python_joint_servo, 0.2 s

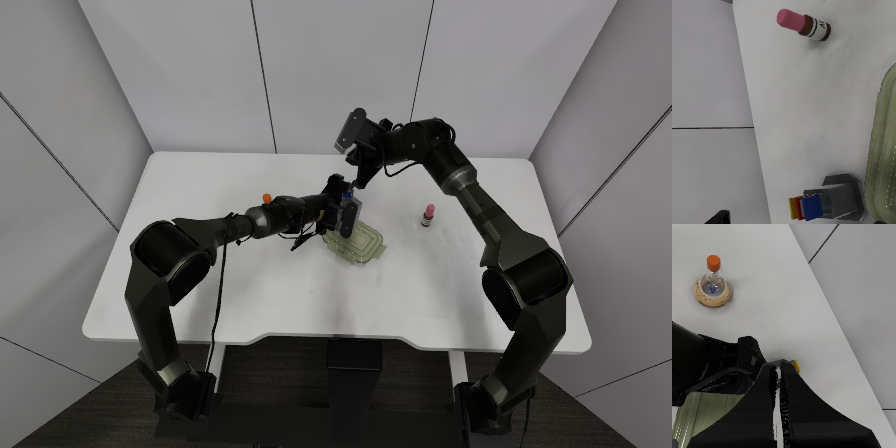R joints 31 103 -103 14 54 -48, 403 -21 311, 46 51 -73, 88 -36 31, 0. L joints -35 107 -67 79 1 6, 414 -8 152, 63 -49 -60, -54 27 -80, 71. Camera -162 -14 910, 56 3 -83, 5 -100 0
right.servo_j([0.543, 1.793, -1.803, 0.253, 0.944, -0.844])
right.gripper.move(0.000)
left.servo_j([-0.613, 1.861, -1.174, 1.382, 0.009, 0.108])
left.gripper.move(0.071)

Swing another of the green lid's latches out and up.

right.servo_j([0.543, 1.753, -1.823, 0.263, 0.930, -0.849])
left.servo_j([-0.426, 1.827, -1.097, 1.389, -0.276, 0.119])
left.gripper.move(0.070)
